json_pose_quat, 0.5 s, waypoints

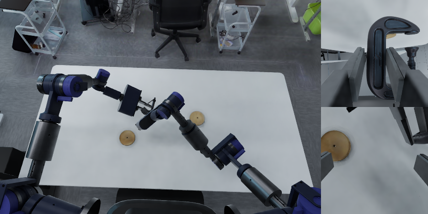R 458 99 177, 28 29 -91, 72 -70 0, 90. L 548 88 111, -13 -87 -48, 97 -20 11, 23. Camera 17 15 1236, 44 1 -90, 5 -100 1
{"right": {"position": [0.458, 0.099, 0.177], "rotation": [0.081, -0.902, -0.379, -0.192], "gripper": 0.090}, "left": {"position": [0.548, 0.088, 0.111], "rotation": [0.356, 0.684, 0.520, -0.367], "gripper": 0.023}}

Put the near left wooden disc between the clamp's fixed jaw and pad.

{"right": {"position": [0.370, 0.182, 0.040], "rotation": [0.064, -0.925, -0.338, -0.162]}, "left": {"gripper": 0.000}}
